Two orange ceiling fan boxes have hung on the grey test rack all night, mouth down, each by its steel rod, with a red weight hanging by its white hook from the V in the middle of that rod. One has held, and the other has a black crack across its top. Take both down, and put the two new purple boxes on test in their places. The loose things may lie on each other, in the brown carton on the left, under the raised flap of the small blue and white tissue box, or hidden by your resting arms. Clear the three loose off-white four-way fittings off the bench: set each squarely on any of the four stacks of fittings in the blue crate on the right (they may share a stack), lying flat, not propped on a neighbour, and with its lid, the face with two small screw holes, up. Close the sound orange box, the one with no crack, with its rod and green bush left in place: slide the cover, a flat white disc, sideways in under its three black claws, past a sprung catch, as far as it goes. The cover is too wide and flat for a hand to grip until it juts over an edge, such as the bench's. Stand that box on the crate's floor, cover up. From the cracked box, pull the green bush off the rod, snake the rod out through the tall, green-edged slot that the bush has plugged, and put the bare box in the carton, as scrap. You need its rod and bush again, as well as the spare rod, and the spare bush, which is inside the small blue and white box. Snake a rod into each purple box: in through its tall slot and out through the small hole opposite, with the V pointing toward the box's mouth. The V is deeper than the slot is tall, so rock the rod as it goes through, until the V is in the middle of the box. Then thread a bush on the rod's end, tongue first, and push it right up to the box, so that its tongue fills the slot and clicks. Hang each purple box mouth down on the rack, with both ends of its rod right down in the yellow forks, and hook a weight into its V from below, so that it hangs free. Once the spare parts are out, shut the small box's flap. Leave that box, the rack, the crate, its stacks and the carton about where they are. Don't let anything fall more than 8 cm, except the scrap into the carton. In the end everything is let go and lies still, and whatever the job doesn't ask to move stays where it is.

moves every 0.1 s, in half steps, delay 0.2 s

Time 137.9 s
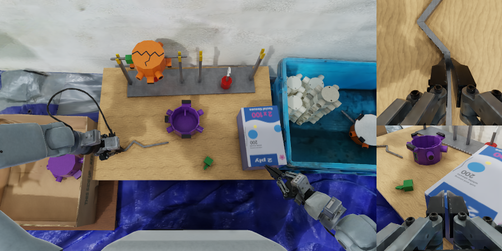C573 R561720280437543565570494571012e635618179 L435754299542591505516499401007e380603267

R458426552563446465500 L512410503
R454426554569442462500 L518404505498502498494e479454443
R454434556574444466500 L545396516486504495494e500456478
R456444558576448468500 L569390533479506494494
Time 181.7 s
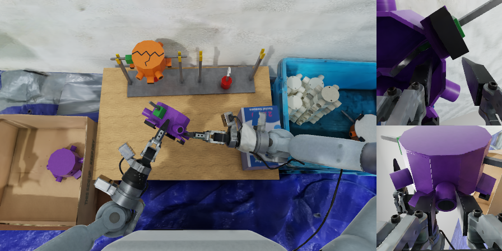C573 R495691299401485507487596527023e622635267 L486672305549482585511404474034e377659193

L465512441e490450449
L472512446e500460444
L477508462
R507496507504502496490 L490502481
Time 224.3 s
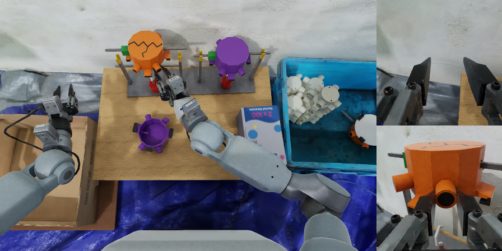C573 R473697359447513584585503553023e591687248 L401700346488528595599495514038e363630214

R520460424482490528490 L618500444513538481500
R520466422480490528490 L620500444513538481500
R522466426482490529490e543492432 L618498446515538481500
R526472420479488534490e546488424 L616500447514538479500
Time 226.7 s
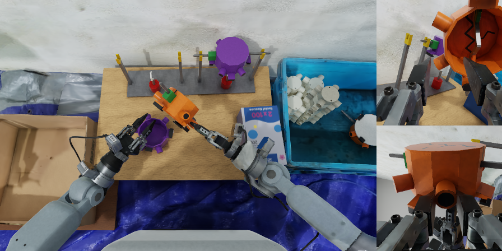C573 R500692309417483553497597525023e621672207 L472696314566486574567467433038e378662194

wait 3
L506498506
L511498511500498498500
L522494526e534542493
L533494535502496496500e544554497
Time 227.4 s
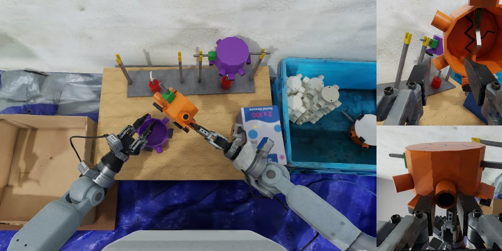C573 R499692308417483553496597524023e621672207 L473696315566486573567467433038e379664194

L527486542504496496500
L527490538
L525490534
L522490530
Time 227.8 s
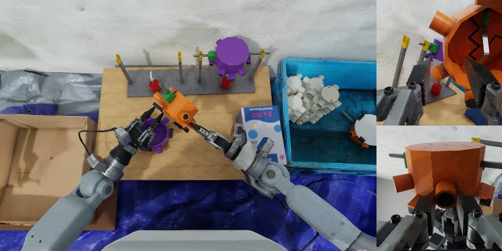C573 R499692308417483553496597524023e621672207 L478695320565484574567466434038e385671194

L516494523e519522509
L511496517e516518505
L505496510500498500462
L500494506500498500462
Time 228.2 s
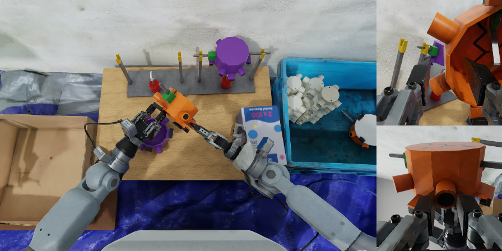C573 R499692308417483553496597524023e621672207 L483694326565484575567466434038e389676197

L500496502500500500474
L502496500500500500494
hold
L500496502
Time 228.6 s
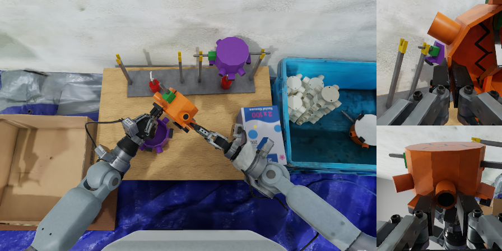C573 R499692308417483553496597524023e621672207 L483694327564484575568466435003e390677197

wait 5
R500500500500500500520
R500500500500500500520
R500502500500500500517
R502504500500500500505
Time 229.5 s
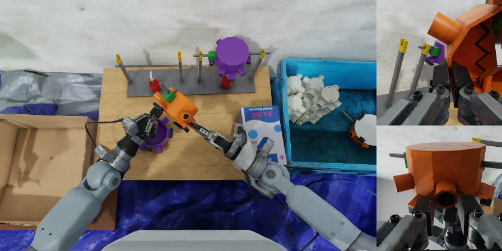C573 R499692308417483553495597525030e621672207 L483694327564485575568466435003e390677197

hold
R502506502
hold
R513504493
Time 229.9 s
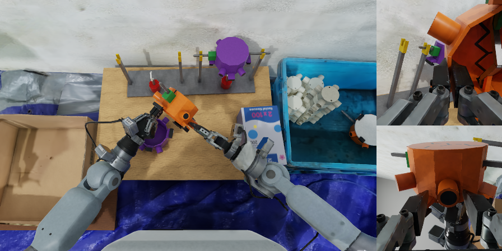C573 R499691308417482553495597525041e621672207 L483694327564485575568466435003e390677197

R525506484
R546512472
R557512465
R552514470 L496498500502498506498
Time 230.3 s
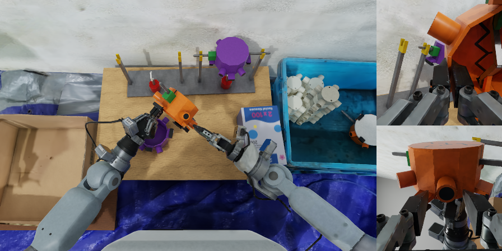C573 R503692306417482552495597525041e623670206 L483694327564485575568466435003e390677197

R538512477 L490496501505494514498
R521506488 L480492504510486529498
R510504497 L472488502515480543498
L468482503518476553498
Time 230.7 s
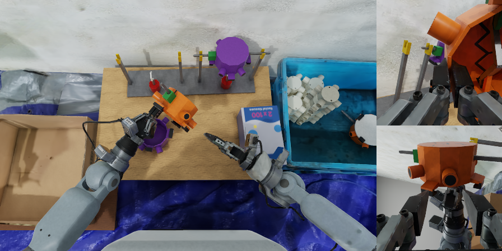C573 R511694300417482552495597525041e627663203 L482694327563488577573474436003e388676197

L464480503521474557498
L464476503521474559498
L462478503521474559498
R494488506505500490500 L462474503523474558498
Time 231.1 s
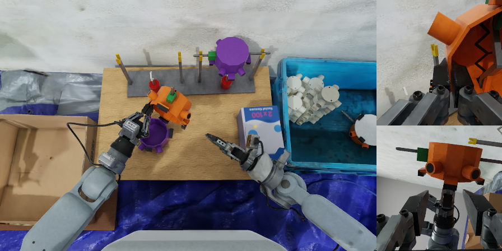C573 R512694300417482552495597525041e628662203 L475692329551500586585514450003e385671193

R487478513510498477500 L462478503521472559498
R466440529526492454500 L464480503521472559498e511508491
R453416544537488435500 L464478503523472558498
R444382555548480426500 L462478503523472558498
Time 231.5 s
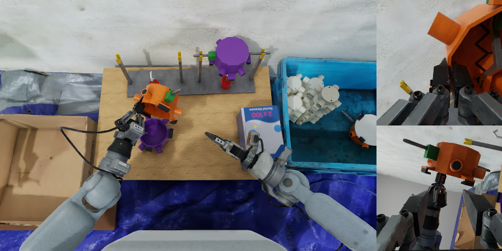C573 R510694302414492551509595529041e630659205 L466690331532505595576558471003e384669192

R436378553552472422500 L462478503521472559498
R437382559554464423500e475528638 L466478505520476553498
R437390559552458426500 L470480504520478549498
R439422563550448428500 L476490504513484535498e525524492
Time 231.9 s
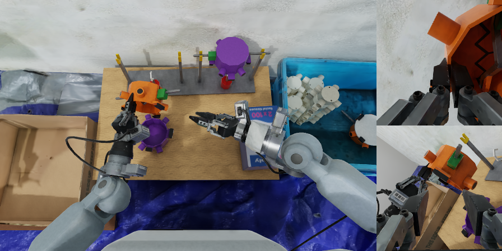C573 R500679312413529539548565559041e633652222 L458687332512500599547588495003e386672192

R439452567550440424500e469240743 L484494501508490519498e532524477
R447504570546434418500e440196725 L486498501505492508498
R456534582549426412500e400202711 L490500501502496504498
R473564592549426410500e372228685 L494500500
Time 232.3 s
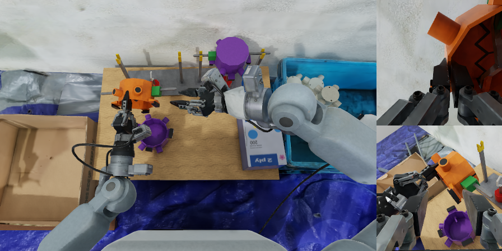C573 R488667319416549525544531584041e626641254 L455685332504493600527596505003e390675191

R490584599547430414500e352264652 L494496500e532516469
R507570588535452435500e375328594 L494496500e541522461
R511536559515480467500 L488500499
R508518521503494490500
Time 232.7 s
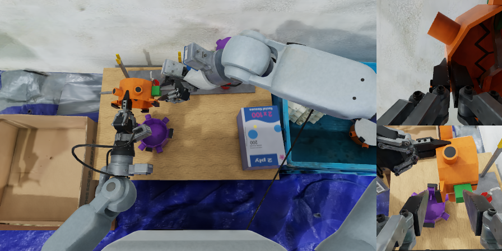C573 R480677329437577508507495600041e609608282 L454685333504493600526596506003e393677189

R501506508 Le517508485
R502500504e496486498 Le519510484
Re496486498
R502500504
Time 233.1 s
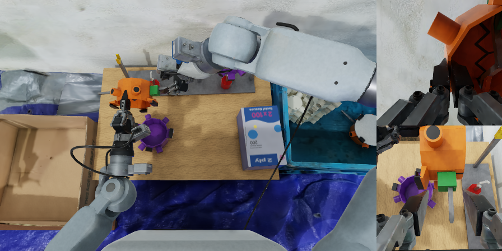C573 R481680333443582508501491600041e601599287 L454684333503492600526596507003e395678187

hold
hold
hold
hold
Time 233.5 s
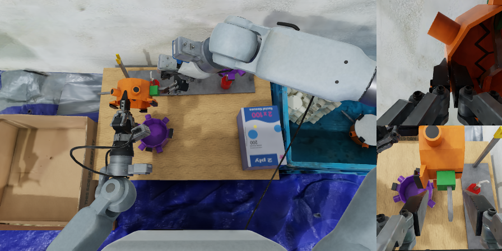C573 R481680334444582508501491600041e601598286 L453685333503492600526596507003e396679186

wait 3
R494508500
R488518503
R480538504496500500500e469490516
R474552504e460490521
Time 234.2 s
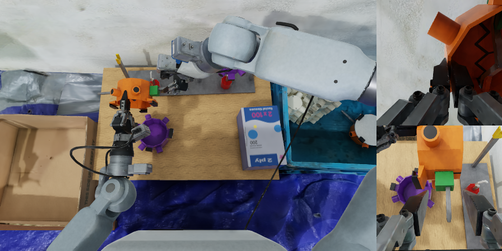C573 R481681334444582509501490600041e601597287 L453685333503492600526596506003e396679185

R479548508
R480538506
R484530501
R488524499e475484508
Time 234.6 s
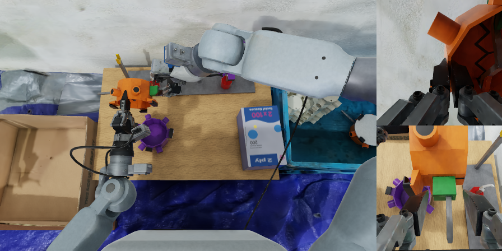C573 R475689335444582508501492600041e594597290 L453685333503492600526596506003e397679185

R494514498498500500460e480478504
R504506502500500498460
R504500504500500500470
R502500500500500500472
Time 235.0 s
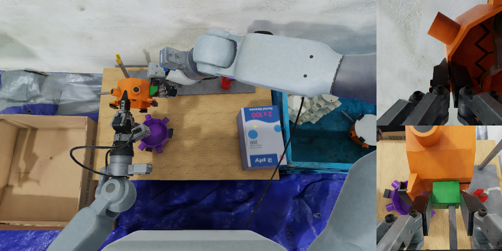C573 R473693335444582507501492600029e590596292 L453685333503492600526596506003e397679185

R502500500500500500472
R502500500500500500472
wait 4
R508498499
R514496499
R520496498
R522496500e505472490
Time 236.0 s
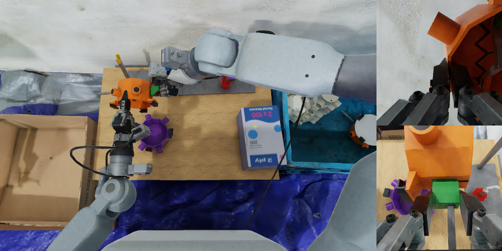C573 R474693335443582507501493600029e591595291 L454685333503492600526596506003e397679185

R530494500502500500490e509466485
R538492499506500498490
R544490498
R544488497
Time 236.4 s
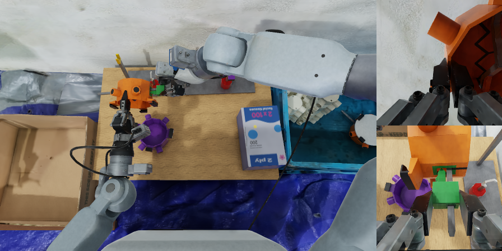C573 R479691335443582507501492600029e593591289 L453685333503492600526596506003e397679185

R548488498
R552486498
R558484497e535480467
R560484495e537482465
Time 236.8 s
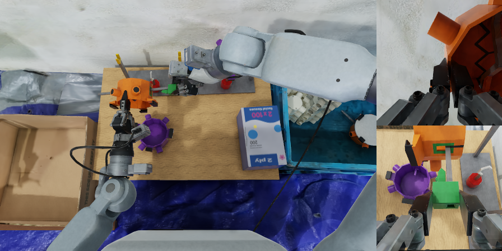C573 R488689335444582509501490600029e599589285 L453685333503493600526596506003e397679185

R558484495
R556486496
R542488497
R526492496
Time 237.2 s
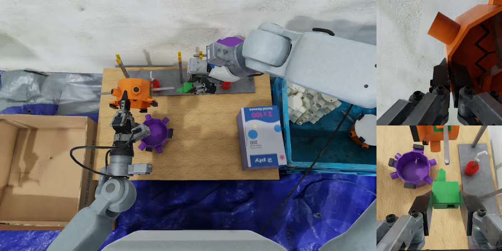C573 R500686334444582509501490600029e607586278 L453685333503493600526596506003e397679185

R508496495
hold
hold
hold
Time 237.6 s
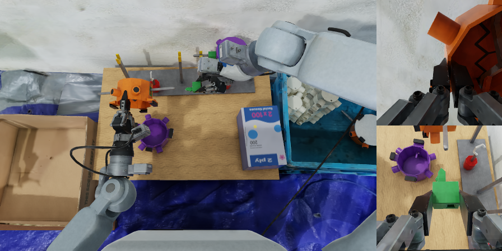C573 R506685334444582509502490600029e611585274 L453685333503492600526596506003e397679185

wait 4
R498514498502504500490
R496530498502508502490
R493570493499520508490
R491600493497530514490
R489626483495534516490
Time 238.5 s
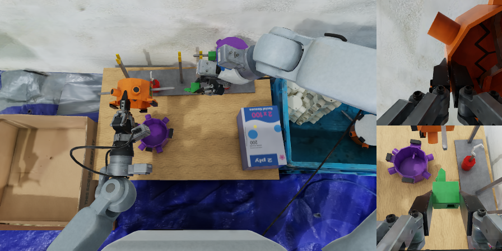C573 R505686334444582512504488599029e611586274 L453685333503492600526596506003e397679185

R489634483495538516490
R488640481495540516490e513628509
R486640481495538516490e506638504
R482636481495538518490
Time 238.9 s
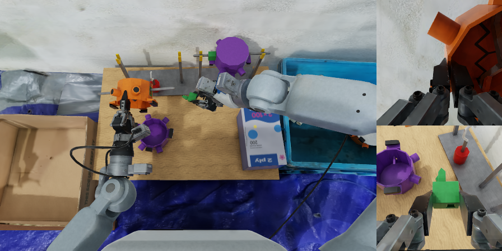C573 R502711335440574530533490594029e614605277 L453685333503492600526596506003e397679185

R485634487497538516490
R491618487497530510490
R495602488497520508490e479592494
R500564500498512504490e489562489
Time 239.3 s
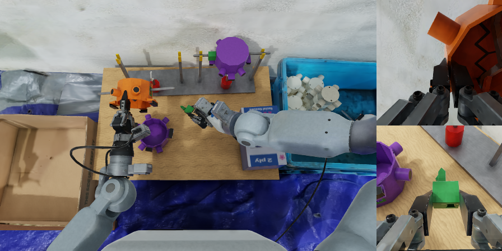C573 R499736333441567545557496582029e613629278 L453685333503492600526596506003e397679185

R506542500
R502514504
R502506504
R500502504
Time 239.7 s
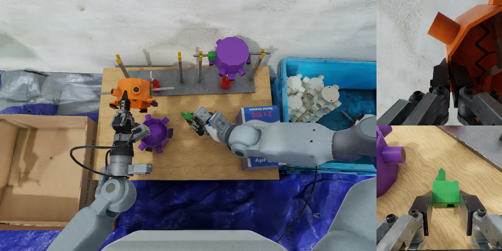C573 R498748332442566548563499578029e610640277 L453685333503492600526596506003e397679185

hold
hold
hold
hold
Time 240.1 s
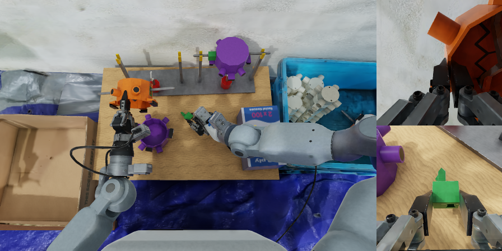C573 R498748333443566548563498577029e610640278 L453685333503492600526596506003e397679185

hold
R502514502
R502530504
R502538502
R504538498
R504524496500498500516
R502510496500498500516
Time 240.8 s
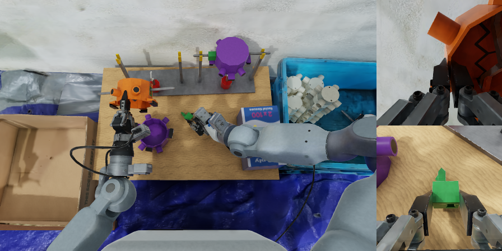C573 R499753334443566549564498577029e608643278 L453685333503492600526596506003e397679185

R502502498498500500514
R500502498498500500505
hold
hold
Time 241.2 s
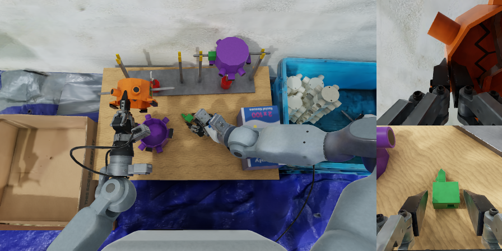C573 R499755333442566548563499578043e608644278 L453685333503492600526596506003e397679185

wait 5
R508492495
R513486491
R526468478
R535454467
R532430469504494504482
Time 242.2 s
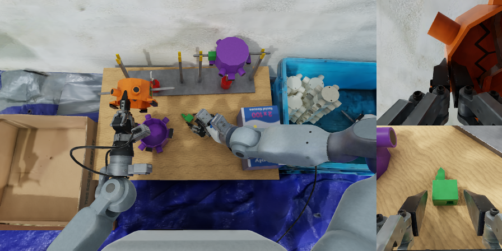C573 R501753332442566548563499578044e610642276 L453685333503492600526596506003e397679185

R522414476506488506482
R504390494511482509487
R487372507513476513500e547458454
R477362518518468519500e541466455
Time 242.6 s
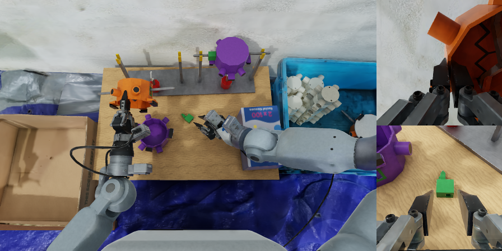C573 R506739327438563546558498581028e620633270 L453685333503492600526596506003e397679185

R478358526522464520500
R475362534526456524500
R473366540530448528500
R477388544532450526500e482508526
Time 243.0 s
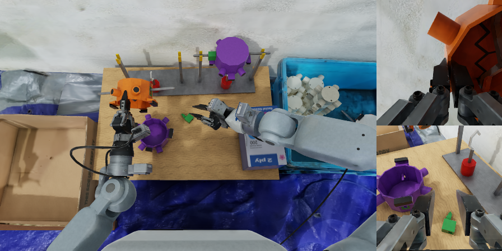C573 R501712328419548534535494593026e626626264 L453685333503492600526596506003e397679185

R479402544530452524500e467522539
R485436533520468519500
R492462529513484511500
R499488510504492504500
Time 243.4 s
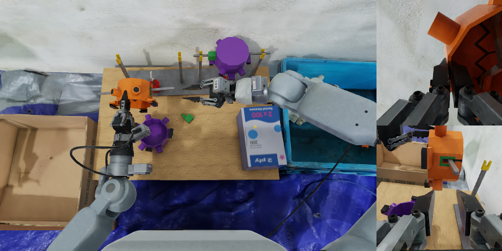C573 R495691332405529510504480598026e623626268 L453685333503492600526596506003e397679185

R500496506
hold
hold
hold
